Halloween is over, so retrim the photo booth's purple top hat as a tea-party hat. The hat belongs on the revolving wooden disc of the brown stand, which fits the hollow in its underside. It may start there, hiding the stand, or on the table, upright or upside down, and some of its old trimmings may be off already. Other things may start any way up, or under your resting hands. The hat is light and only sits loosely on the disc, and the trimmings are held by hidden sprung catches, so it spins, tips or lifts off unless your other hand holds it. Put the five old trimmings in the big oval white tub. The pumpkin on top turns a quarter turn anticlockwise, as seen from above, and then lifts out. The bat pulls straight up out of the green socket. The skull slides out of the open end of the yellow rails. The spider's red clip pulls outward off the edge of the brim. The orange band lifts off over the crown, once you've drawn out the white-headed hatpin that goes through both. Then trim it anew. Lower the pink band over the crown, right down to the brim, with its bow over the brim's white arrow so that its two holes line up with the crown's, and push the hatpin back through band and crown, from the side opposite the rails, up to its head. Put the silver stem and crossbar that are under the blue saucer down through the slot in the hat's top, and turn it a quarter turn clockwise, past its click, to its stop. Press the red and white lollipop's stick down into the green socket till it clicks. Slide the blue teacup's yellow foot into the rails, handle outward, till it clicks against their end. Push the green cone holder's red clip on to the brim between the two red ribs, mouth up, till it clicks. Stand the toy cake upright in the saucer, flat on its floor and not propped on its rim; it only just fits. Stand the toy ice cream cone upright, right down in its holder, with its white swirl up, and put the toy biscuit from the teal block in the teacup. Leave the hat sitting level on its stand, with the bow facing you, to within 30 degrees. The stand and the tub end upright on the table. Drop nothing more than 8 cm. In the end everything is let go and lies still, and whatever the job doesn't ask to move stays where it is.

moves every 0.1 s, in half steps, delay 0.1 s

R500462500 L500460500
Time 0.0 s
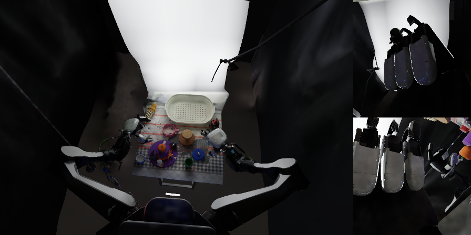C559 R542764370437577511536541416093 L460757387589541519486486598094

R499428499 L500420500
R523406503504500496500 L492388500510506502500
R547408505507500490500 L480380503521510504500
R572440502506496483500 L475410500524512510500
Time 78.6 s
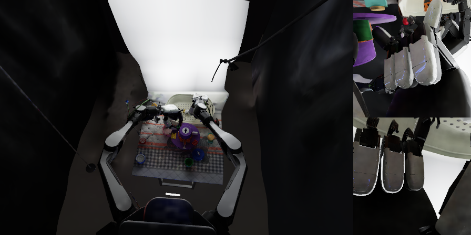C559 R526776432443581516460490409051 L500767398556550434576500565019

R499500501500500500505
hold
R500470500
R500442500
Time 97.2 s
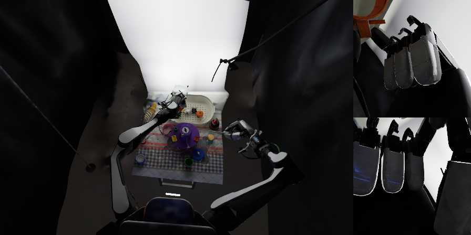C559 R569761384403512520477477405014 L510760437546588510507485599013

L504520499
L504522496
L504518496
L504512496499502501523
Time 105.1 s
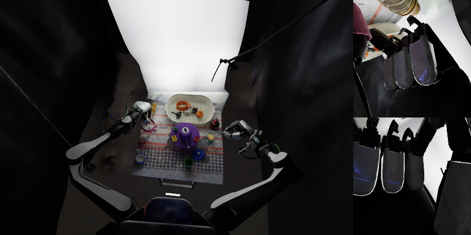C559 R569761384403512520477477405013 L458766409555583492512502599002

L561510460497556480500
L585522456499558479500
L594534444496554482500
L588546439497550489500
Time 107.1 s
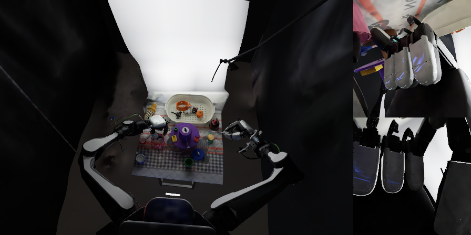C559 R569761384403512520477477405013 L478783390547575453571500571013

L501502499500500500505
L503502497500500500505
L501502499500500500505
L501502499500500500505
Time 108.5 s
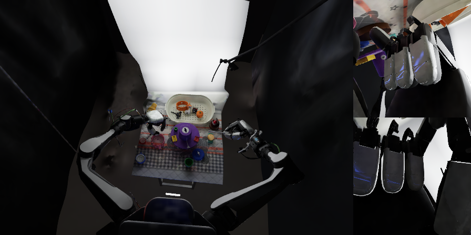C559 R569761384403512520477477405013 L473775395544579457572497569014

L519476485544506502511
L526472472547506502510
L517476463547502508512
L509480460545498512510
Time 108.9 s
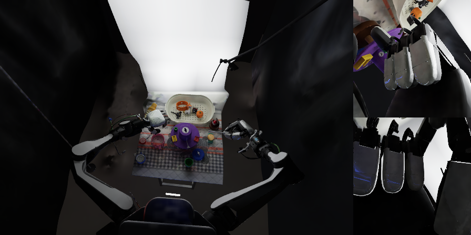C559 R569761384403512520477477405013 L477770396540591488576475560019

L503492449542500520510
L502504442538502527508
L502518431532508533507
L502528425527510536506
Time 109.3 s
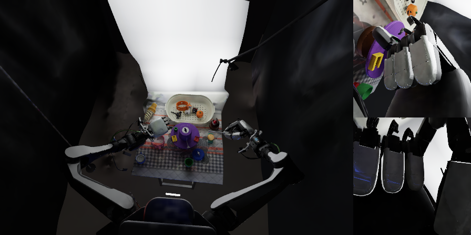C559 R569761384403512520477477405013 L476768390522595522581469550025

L502532419524514538505
L505534417519518537505
L505530419514520534505
L505526425510518530505
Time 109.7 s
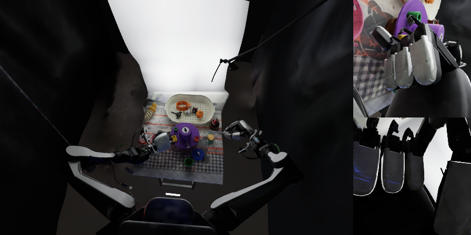C559 R569761384403512520477477405013 L475773378499591541592485536025

L503516435508516526505
L503510441507514521505
L503506463503508511505
L502504482
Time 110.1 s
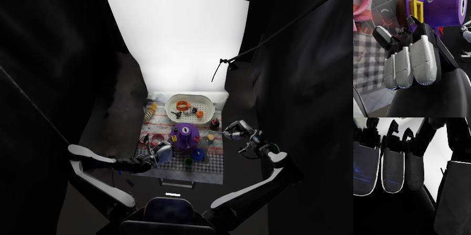C559 R569761384403512520477477405013 L476775367488586549597499525025

hold
hold
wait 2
L494514511
L491528520500502500500
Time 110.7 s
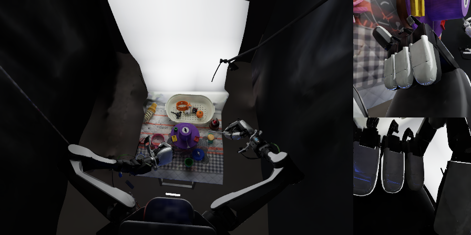C559 R569761384403512520477477405013 L476775365488587548597500525026

L493536524
L496534521
L500532517
L501528513
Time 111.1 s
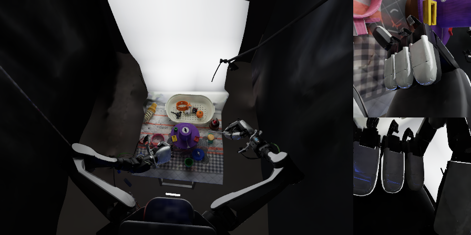C559 R569761384403512520477477405013 L474781369488587548597500525026

L501520510
L501512504499502499472
L503504500499502499472
L503502500500500500483
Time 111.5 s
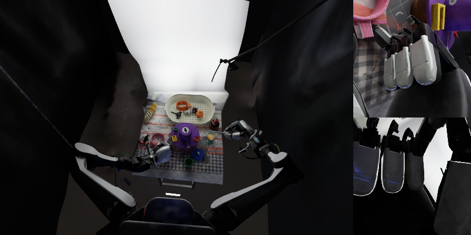C559 R569761384403512520477477405013 L474784371488587548597500524019

L503502500500500500491
L503500500500500500491
L504500499500502500491
L504484499
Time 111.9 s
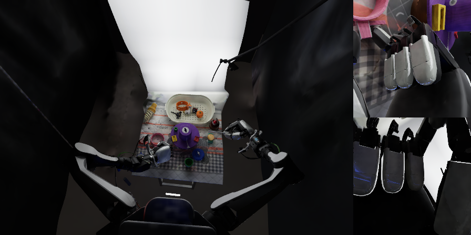C559 R569761384403512520477477405013 L474784371488587548597500524013

L504468499
L501474501
L503484503
L501496501
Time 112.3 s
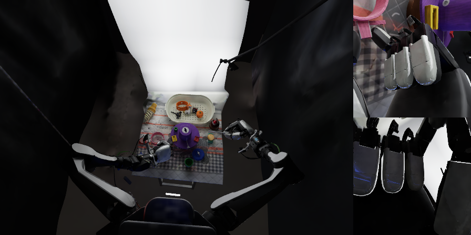C559 R569761384403512520477477405013 L474781371488587548597500524013

hold
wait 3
L510474493487502504491
L517452483474506508491
L477422497472490514491
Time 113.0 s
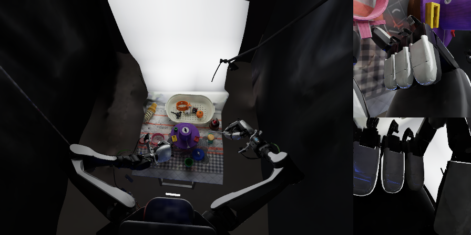C559 R569761384403512520477477405013 L475779369487591540597504523013

L431410515476474521491
L429406530474456511491
L440400559484448510491
L506404567493464496491
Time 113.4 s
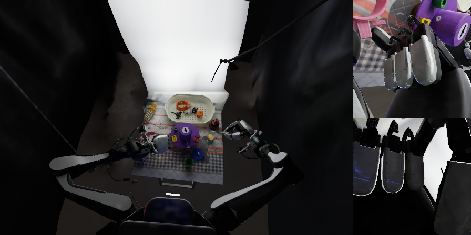C559 R569761384403512520477477405013 L466764370475596515590518539013

L562416560495480483491
L600432545502498482491
L616438535504508484491
L623446520509516489491
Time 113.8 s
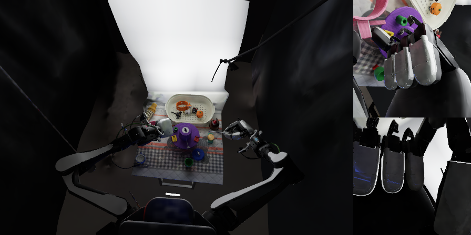C559 R569761384403512520477477405013 L476749380482598509585511551013

L627450510510520490491
L629460491514528494491
L630468479517530497491
L616490464518532499491
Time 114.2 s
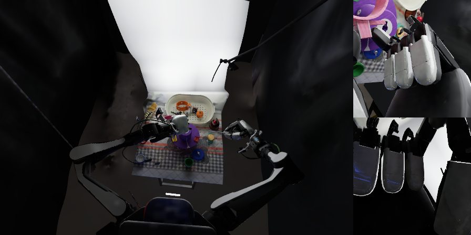C559 R569761384403512520477477405013 L497741381489598518591503541013

L604506454517532500491
L563532464510522502491
L531550475503512503491
L510536490
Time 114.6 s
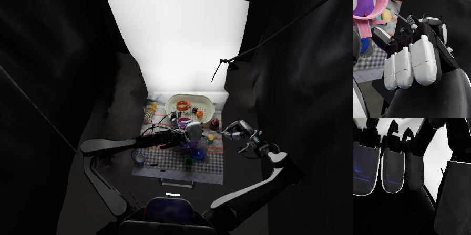C559 R569761384403512520477477405013 L513742376493596529597499526013

L503516497
hold
L504500499
hold
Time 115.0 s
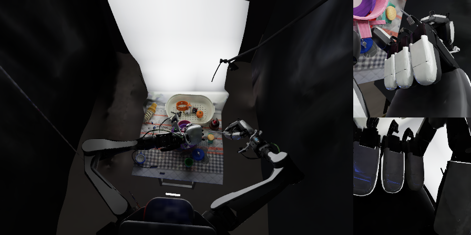C559 R569761384403512520477477405013 L513746374492596528597500525013

hold
hold
hold
hold
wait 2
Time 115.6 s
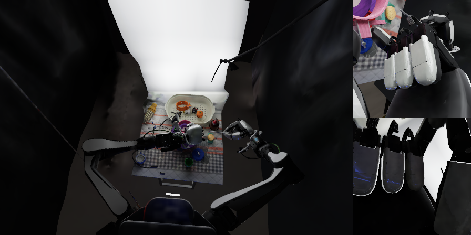C559 R569761384403512520477477405013 L513746374492596529597500525013

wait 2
L501502501
L501504504499498499491
L501506504
L500510503
L499512501
L500512500
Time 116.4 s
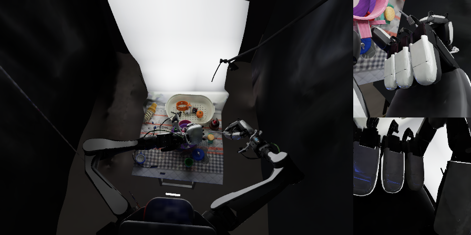C559 R569761384403512520477477405013 L514747375493596528597499526013

L500508497
L500504494
L500502492
L502502490
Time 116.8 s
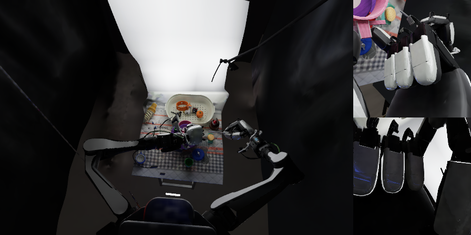C559 R569761384403512520477477405013 L514748375493596528597499526013

L500506492501500501491
L500508494
L500510497504502501491
L500510497
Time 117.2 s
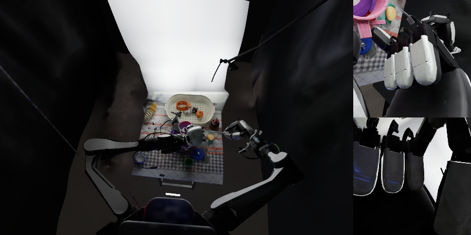C559 R569761384403512520477477405013 L514749374493595529596499526013

L499514496504500501491
L499516496507500501491
L500520494510502504491
L501520493510502504491
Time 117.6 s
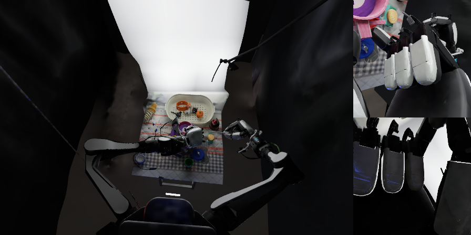C559 R569761384403512520477477405013 L514750374492594534596498527013

L503524492508500503491
L500526492507500504491
L497526491506500506491
L496528493506500506491
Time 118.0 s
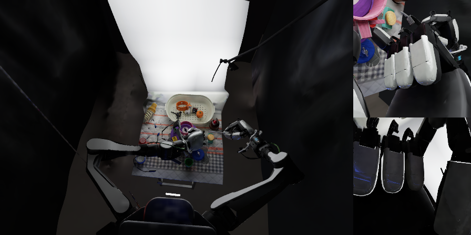C559 R569761384403512520477477405013 L515752373492590543597497525013

L496532493506498506491
L493534493503498506491
L490532493
L489528494491496503491
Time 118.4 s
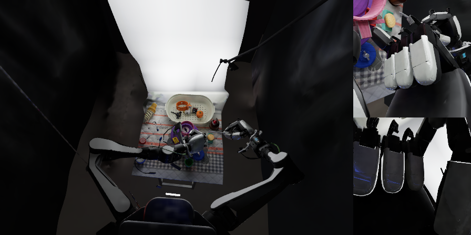C559 R569761384403512520477477405013 L516753373491586551597496523013

L489526494490494501491
L487526496490494501491
L487526496490496501491
L487524496490496501491
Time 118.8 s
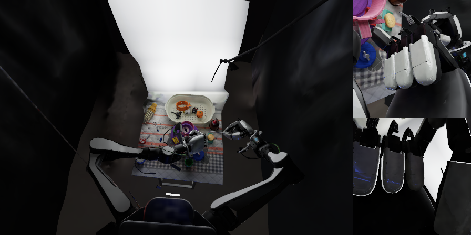C559 R569761384403512520477477405013 L516753373492586551597496522013

L487524496489494503491
L487524496489494503491
L487524496490494501491
L489520500493494501491
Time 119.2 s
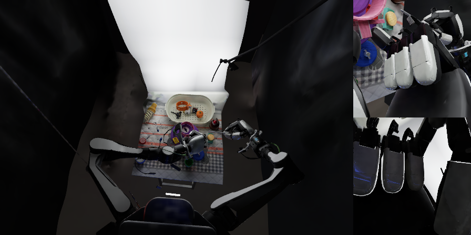C559 R569761384403512520477477405013 L516754372491587549597497523013

L489518500494496503491
L489518500494496503491
L494506500
L494504500
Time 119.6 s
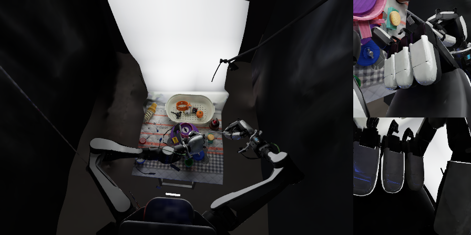C559 R569761384403512520477477405013 L515756372490588547597498524013

L494504500
L496504501
L496504501
L494504500
L494504500
L496504501
L496504501
L494504500
L494504500
L496502501496498496491
L496500501496498490491
L496498501497500489491
L496498501499502490491
L496496504499500490491
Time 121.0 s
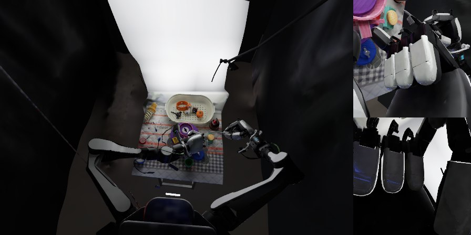C559 R569761384403512520477477405013 L515756372496589545596492525013

L494496503499500490491
L497498503499496496491
L499502504500490500491
L503504503500486500491
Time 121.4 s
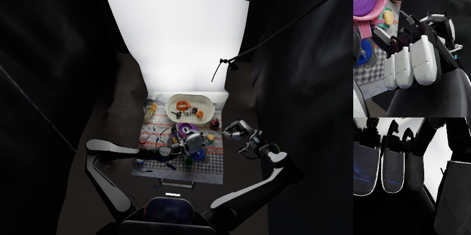C559 R569761384403512520477477405013 L515755373500590543596487527013

L506504503500486500491
L506504503500486500491
L507504501500486500491
L506510500500490500491
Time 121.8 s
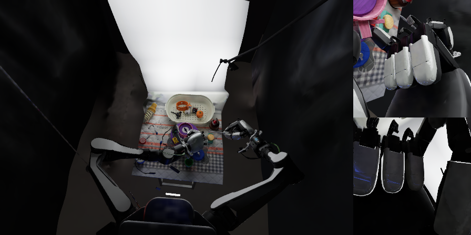C559 R569761384403512520477477405013 L516755373496590544593487535013

L503518500
L500522500
L497522500
L497516500
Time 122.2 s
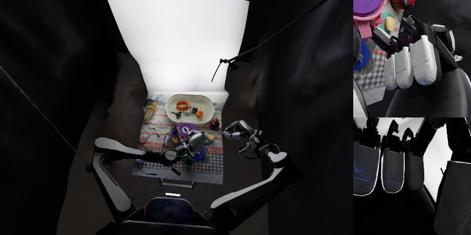C559 R569761384403512520477477405013 L517758373495590543592487538013

L497516500
L497518500
L497516500
L499510501
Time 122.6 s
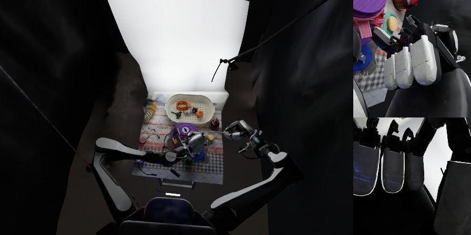C559 R569761384403512520477477405013 L517761373495590543592487538013

L499504501
hold
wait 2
L499512501
L501520501499498501491
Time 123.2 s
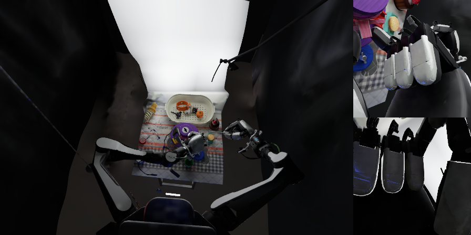C559 R569761384403512520477477405013 L517762373495590543592487538013

L501520501
L503516500
L501514501500498503491
L500514500
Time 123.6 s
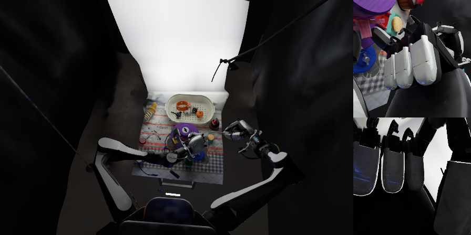C559 R569761384403512520477477405013 L517765373494590542591488539013

L501514499
L500516500
L500510500
L500504500
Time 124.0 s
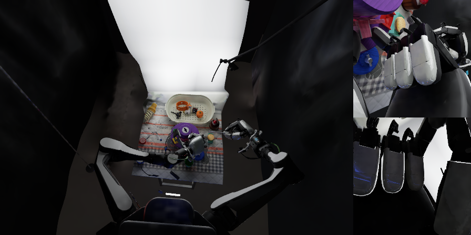C559 R569761384403512520477477405013 L517767373493590542591489539013

hold
hold
L500502500500500500524
L500500500500500500524
L506476486499498499518
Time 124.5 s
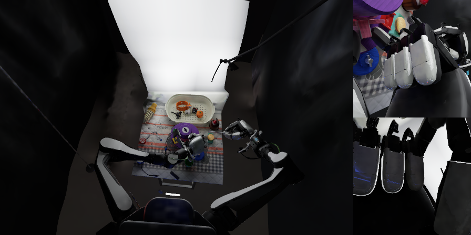C559 R569761384403512520477477405013 L517767373493590543591489539016

L512452475499500499511
L514436469497496494508
L514436469494494491506
L494454486486480486521
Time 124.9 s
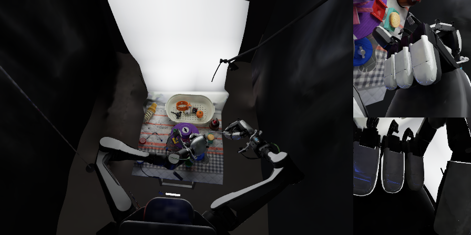C559 R569761384403512520477477405013 L518760369492591540590489542024

L482466501480470477521
L467470518479462473532
L456466529480456472526
L454466533482454470533
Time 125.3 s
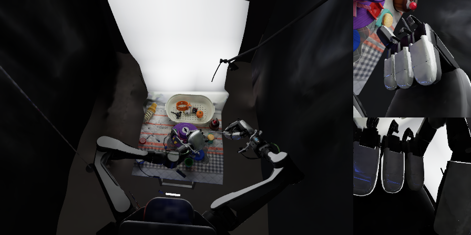C559 R569761384403512520477477405013 L516755369501597525577483561045

L454466533483452469526
L460472531485454467531
L462476529485454467524
L467482527483454466521
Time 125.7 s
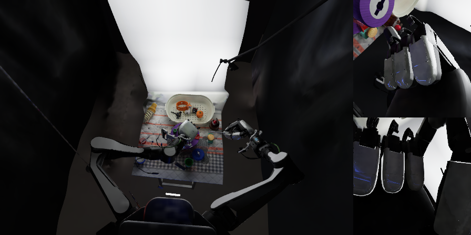C559 R569761384403512520477477405013 L509750374517597515550478584073

L471488528483454466515
L477496528482456467510
L480504528482456467507
L487510527482456467506
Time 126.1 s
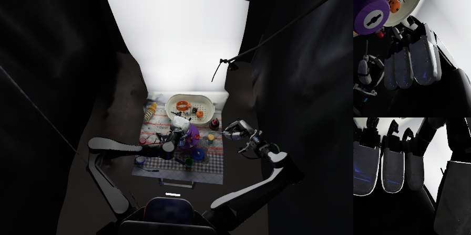C559 R569761384403512520477477405013 L506749377538592510517483597085

L491516525481458469505
L496516521483464472505
L497514520488468476505
L494506517492472480505
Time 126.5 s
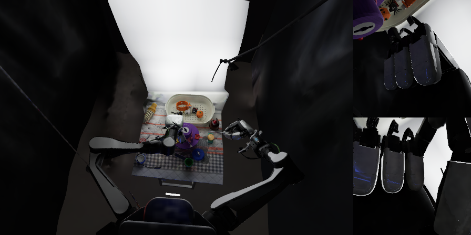C559 R569761384403512520477477405013 L505751382555582512488494599086

L493502515493474482500
L496498510496486490500
L496500504
hold
